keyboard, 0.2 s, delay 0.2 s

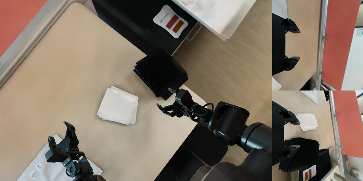R 128 976 22, -64 67 36, 60 15 78, 80. L -332 975 -114, -57 46 68, 71 -14 69, 89. Camera 1137, 1 100 5, 100 -1 0

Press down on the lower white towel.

R> a14 f8 s14 k6 e4 j1 x35 L> d27 f4 w1 k1 l8 x23
